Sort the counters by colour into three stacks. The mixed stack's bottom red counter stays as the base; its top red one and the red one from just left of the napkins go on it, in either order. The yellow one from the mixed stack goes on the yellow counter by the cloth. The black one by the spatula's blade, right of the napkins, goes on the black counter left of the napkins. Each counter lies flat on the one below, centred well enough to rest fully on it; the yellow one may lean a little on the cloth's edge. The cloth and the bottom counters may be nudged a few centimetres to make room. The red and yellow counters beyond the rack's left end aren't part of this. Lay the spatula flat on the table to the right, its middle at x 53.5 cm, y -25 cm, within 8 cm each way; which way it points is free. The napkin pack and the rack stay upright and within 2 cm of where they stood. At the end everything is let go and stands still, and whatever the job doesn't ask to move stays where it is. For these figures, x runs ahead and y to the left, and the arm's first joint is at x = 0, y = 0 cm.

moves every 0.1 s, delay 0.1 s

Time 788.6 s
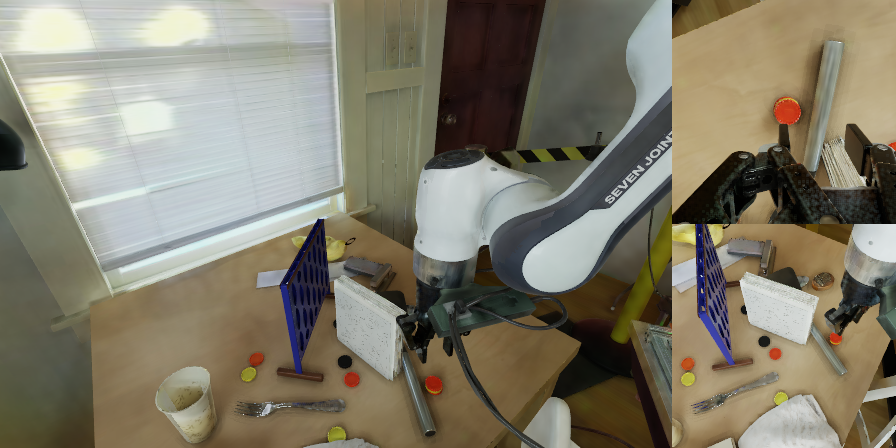C528 R533624351501600500403501476046e622483333

R486530490501507500500
R488527496501506500500
R490524499501506500500
R492521501501505501500
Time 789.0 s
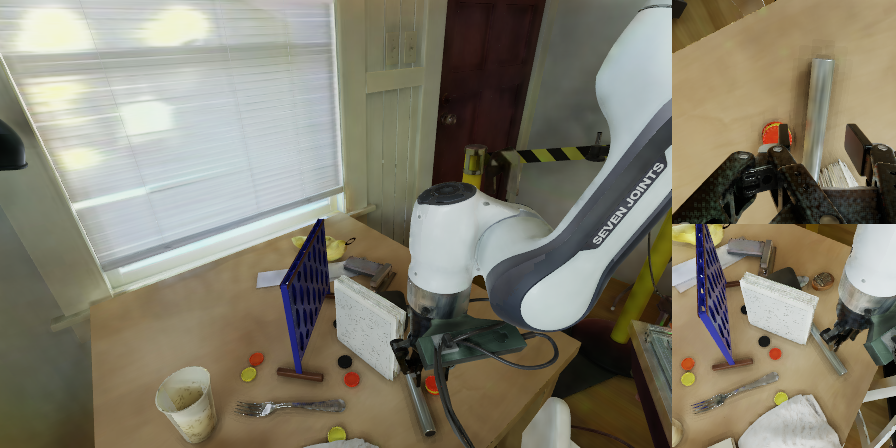C528 R531633347501600499402501482046e615487335

R493518502501504501500
R494512502501503501500
R494509502501503501500
R494508503502503500500
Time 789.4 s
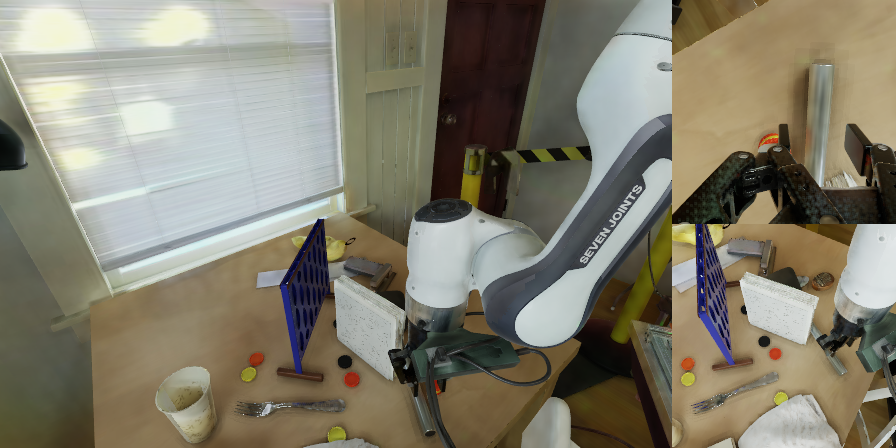C528 R530638347501600499401501486046e611489336

R495509503502502500500
R495510503502502500500
R495510502501502501500
R495508503
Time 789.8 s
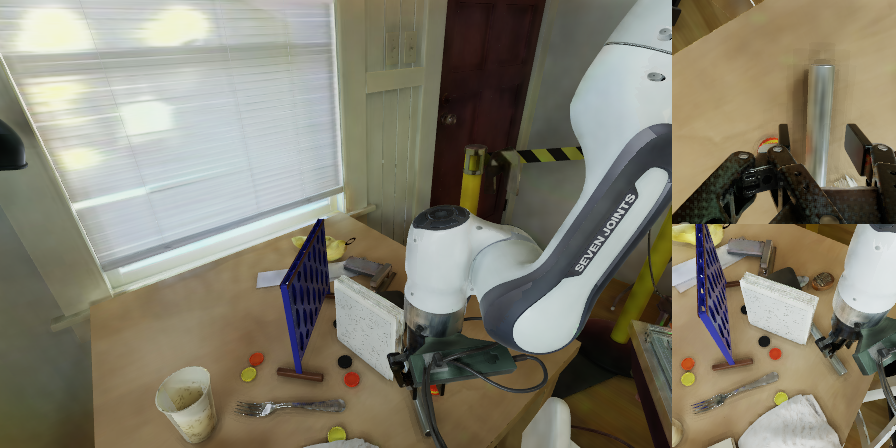C528 R530640347501600499401501488046e609490336

R496505503
R496502503
R496500503
R496500503
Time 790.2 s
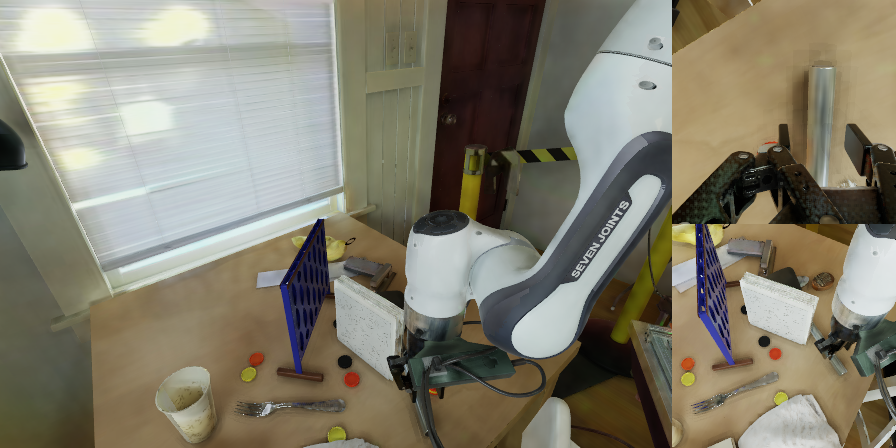C528 R530642347501600499401501488046e608491337

R496500503
R497500502
R498501501
hold
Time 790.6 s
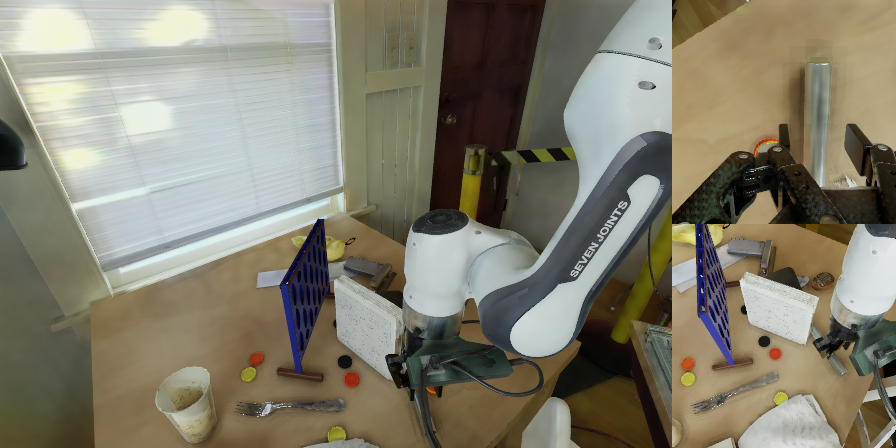C528 R529641347500600500401500489046e608491337

hold
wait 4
R499508501
R498516503
R497522504
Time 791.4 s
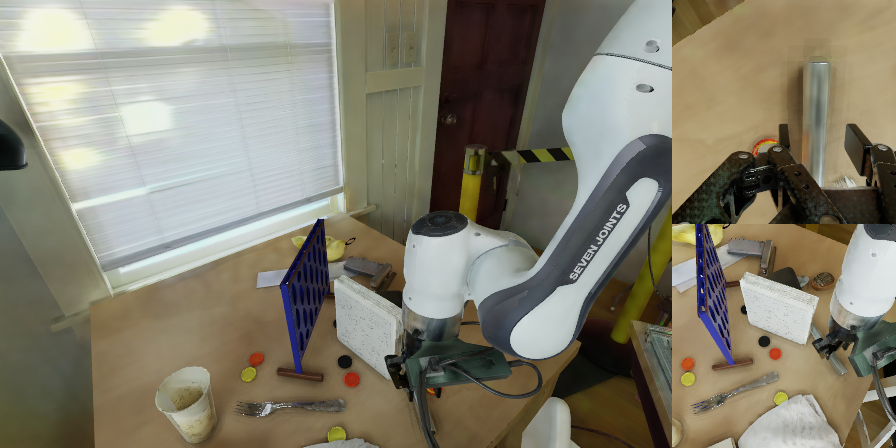C528 R529642348500600500401500489046e607492337

R496525504
R496521503
R496516502
R497508501
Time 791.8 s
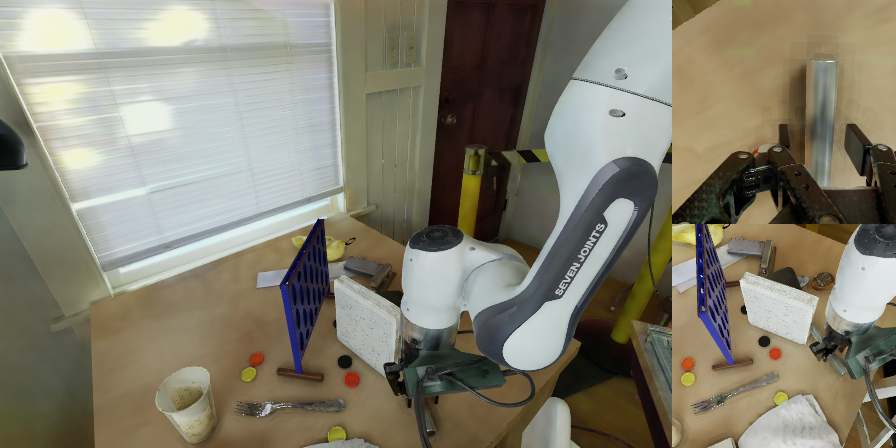C528 R528649349500600500401500489046e603495338

R497503500
R498500500500500500460
R499499500500500500460
R500499500500500500460
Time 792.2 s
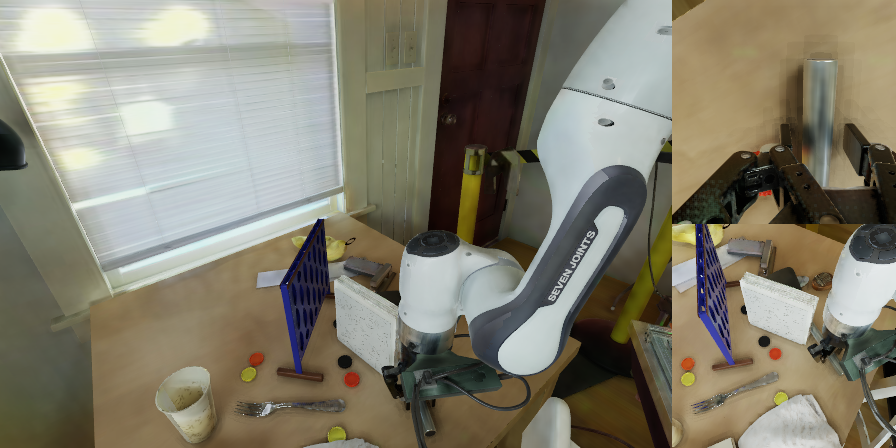C528 R528650349500600500401500489039e601497339

R501500500500500500466
R501500500500500500474
R501500500500500500478
R501500500500500500478
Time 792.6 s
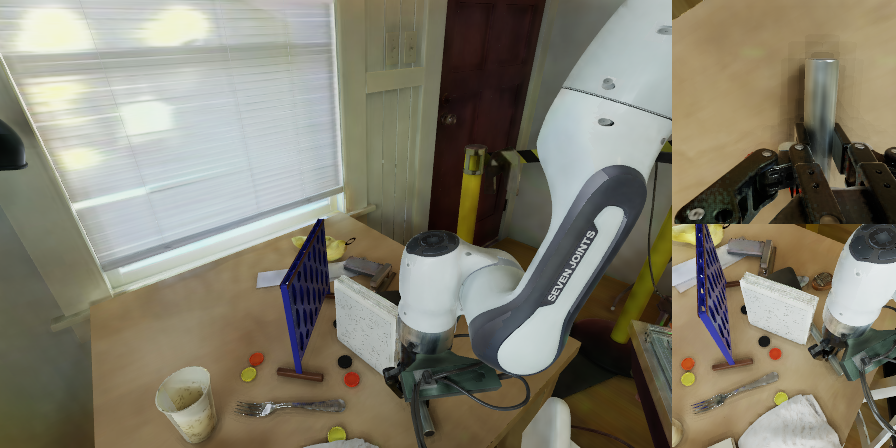C528 R528650349500600500401500489022e601496338

R501500500500500500478
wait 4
R501490500
R502480500
R504464500
R507448500
R510445499
R512447497
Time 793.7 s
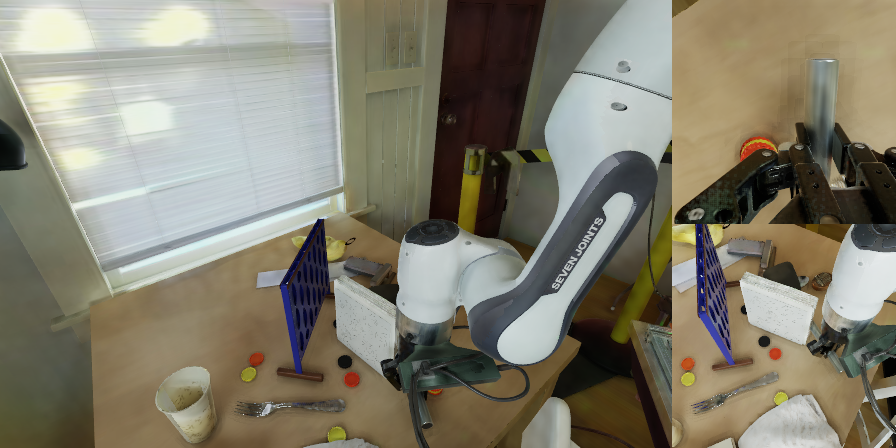C528 R526644350500600501401500489022e605494338

R513462495
R513477494
R512488494
R510493495
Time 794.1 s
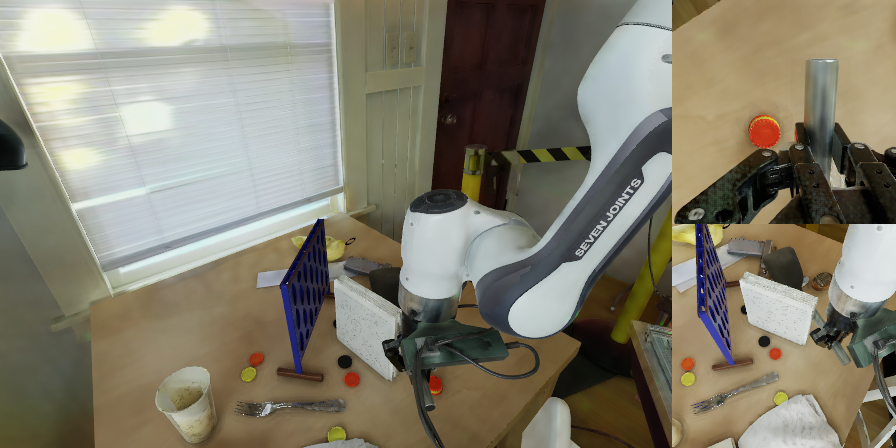C528 R527634350499600502401499490022e612488335

R508494495
R506493496
R505493497
R504493499
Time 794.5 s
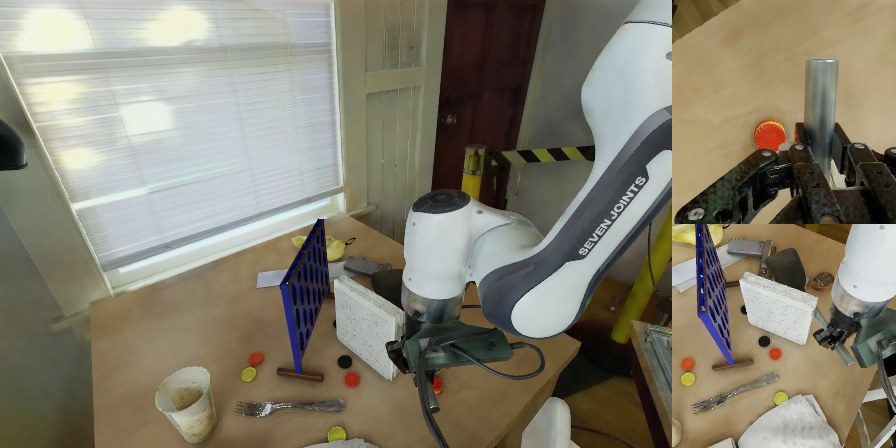C528 R529634349500600501401500490022e612488335

R503495500
R502498500
hold
hold
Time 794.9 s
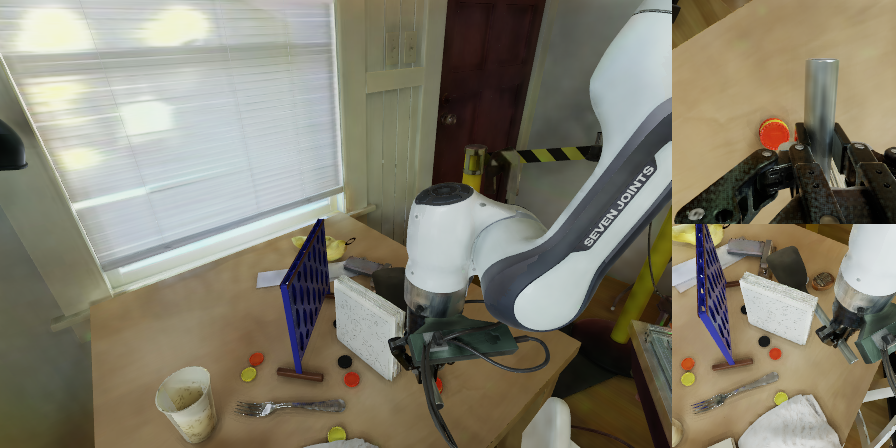C528 R530632349500600500401500489022e614487335

R499502500
R498502500
R498501501
R498501501
R498501501
R498501501
R498501501
R506497511
R515493522500499500490
R524491532500497500490
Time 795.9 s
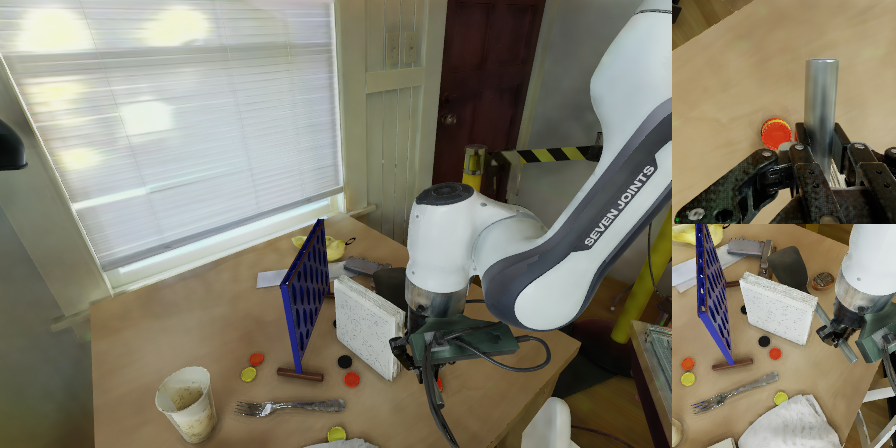C528 R530632350500600500401500489022e615487335

R531489538501495500490
R536489539501494500490
R537490537501492500490
R537492535501492500490
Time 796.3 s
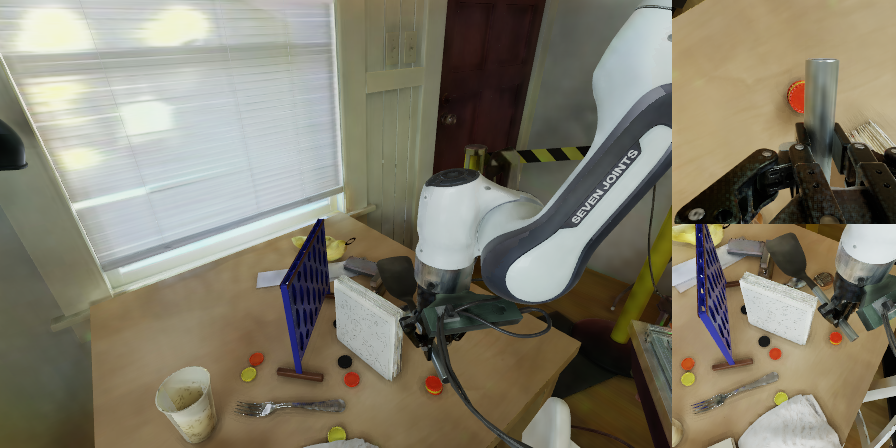C528 R537631362501600500401501484022e619485338

R537494534501491500490
R536496534500491501490
R535496535500491501490
R534497536501491501490
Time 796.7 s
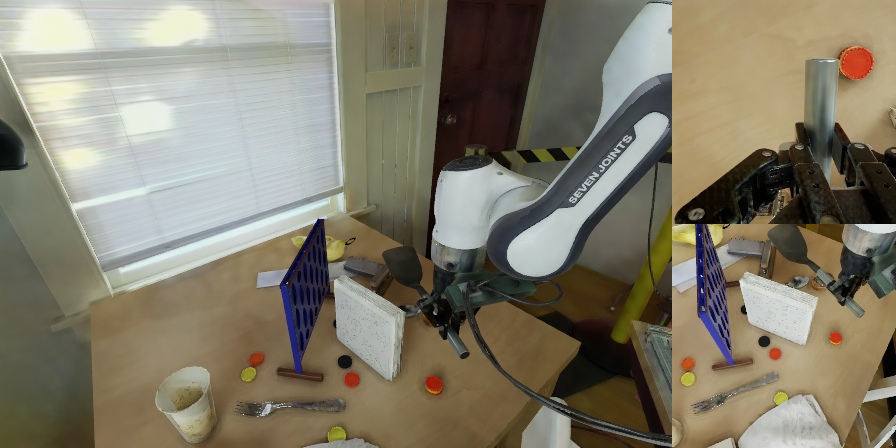C528 R548630373502600499403502476022e623483339

R534497536501491502490
R533497536501491502490
R533497536501491502490
R532496536502491502490
